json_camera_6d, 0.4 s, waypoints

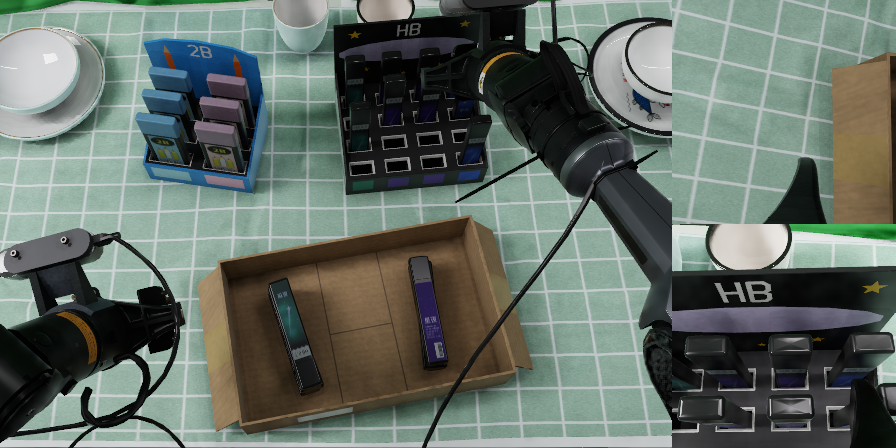R 156 -178 830, -6 -32 95, 99 -10 3, 22. L -189 89 702, 15 -4 99, 96 -24 -15, 63. Camera 851, -1 -39 -92
{"right": {"position": [0.156, -0.178, 0.830], "rotation": [-0.084, -0.944, -0.319, 0.995, -0.097, 0.026], "gripper": 0.022}, "left": {"position": [-0.189, 0.089, 0.702], "rotation": [-0.246, -0.969, 0.001, 0.958, -0.243, -0.154], "gripper": 0.063}}

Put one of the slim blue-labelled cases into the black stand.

{"right": {"position": [0.157, -0.175, 0.841], "rotation": [-0.081, -0.944, -0.319, 0.995, -0.095, 0.028], "gripper": 0.000}, "left": {"position": [-0.189, 0.089, 0.702], "rotation": [-0.246, -0.969, 0.001, 0.957, -0.243, -0.155], "gripper": 0.064}}
